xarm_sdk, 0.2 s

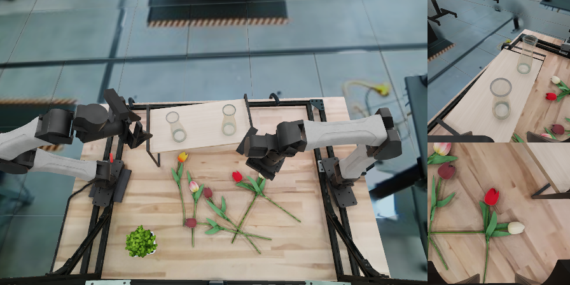R -12 -175 192, 9 20 -98, 86 -50 -3, 47. L 91 241 325, 52 -68 -51, -80 -59 -3, 74. Camera -302 -28 1035, 43 5 -90, 1 -100 -5
right.set_servo_cartesian([-12.3, -175.3, 191.5, -178.3, -12.5, 59.3])
right.set_gripper_position(543)
left.set_servo_cartesian([90.8, 241.1, 325.1, -176.8, -59.2, -56.3])
left.set_gripper_position(850)

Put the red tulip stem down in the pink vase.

right.set_servo_cartesian([-57.7, -187.1, 125.9, -179.6, -1.2, 54.6])
left.set_servo_cartesian([92.7, 237.2, 330.4, -178.9, -61.4, -53.0])
left.set_gripper_position(845)
